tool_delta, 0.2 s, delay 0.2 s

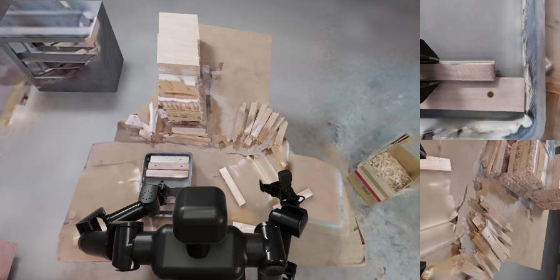R 302 1168 444, -23 56 80, 96 1 27, 107. L -234 1388 386, 5 100 0, -3 0 -100, 21. Camera 1428, 1 88 48, 100 -1 0

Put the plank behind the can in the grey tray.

L499511501500500500488
